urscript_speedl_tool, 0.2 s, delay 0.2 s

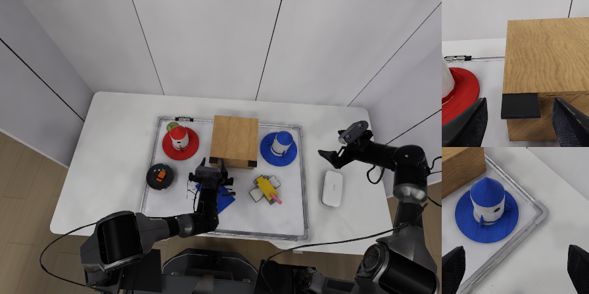R 354 664 306, -38 74 55, 74 -12 66, 85. L -14 772 281, 10 35 93, 99 3 -11, 55. Camera 876, 1 92 40, 100 -1 0

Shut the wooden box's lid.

speedl(in_tool([0.000, 0.000, 0.000, 0.00, 0.00, 0.00]), a=5) # right
rq_move(36) # right
speedl(in_tool([0.092, -0.041, -0.143, -0.13, -0.01, 0.07]), a=5) # left
rq_move(114) # left
